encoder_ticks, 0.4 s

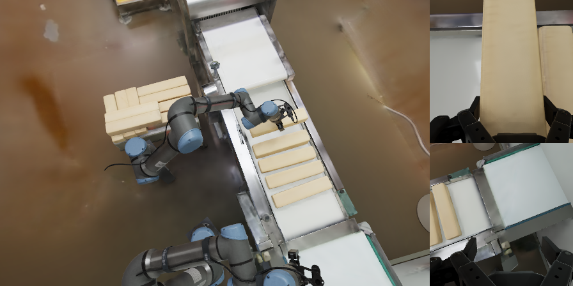R joints -113 -57 -99 -88 81 14, 235 -596 504, 34 -32 -88, -65 -76 2, 88. L joints -106 -131 -75 -38 88 3, 767 -61 126, 41 -15 -90, -35 -94 0, 80. Camera 107 -262 1493, 19 24 -95, 78 -62 0
758,1397,926,1050,2973,2205,88,843,553,1199,1614,3053,2087,80

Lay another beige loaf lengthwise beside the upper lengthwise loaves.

758,1397,926,1050,2973,2205,88,886,694,1087,1583,3027,2124,80
